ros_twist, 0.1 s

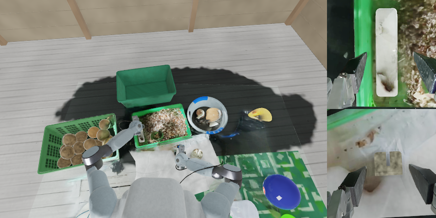R 424 -148 34, 42 -4 -91, -9 -100 0, 59. L 608 229 130, 37 10 -93, 25 -97 0, 61. Camera 68 -21 1469, 48 2 -88, 3 -100 0

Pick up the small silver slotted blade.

right_twist: {linear: {x: 0.016, y: 0.005, z: -0.032}, angular: {x: 0.02, y: 0.00, z: -0.02}}
right_gripper: {position: 0.058}
left_twist: {linear: {x: 0.000, y: 0.000, z: 0.000}, angular: {x: 0.00, y: 0.00, z: 0.00}}
left_gripper: {position: 0.061}
